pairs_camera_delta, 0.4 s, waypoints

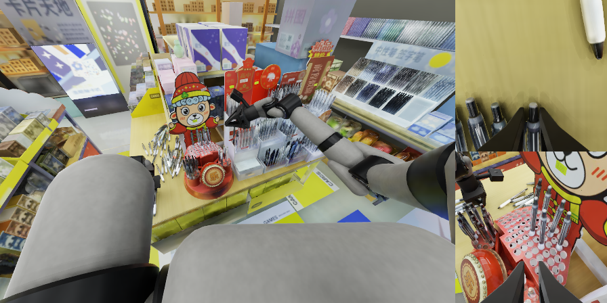R 0 -119 608, -85 29 43, 13 -69 71, 11. L -370 201 730, -6 61 79, 96 -19 22, 11. Base. Camera 676, 2 -71 -71

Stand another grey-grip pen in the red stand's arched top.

R: position x=+0 y=+0 z=+0 rotation rx=-0.1 ry=+0.1 rz=+0.1 grip=+1 | L: position x=+25 y=-95 z=-47 rotation rx=+25.5 ry=-3.1 rz=+7.4 grip=-11 | base forward=+0 left=+0 turn_left=+0.0
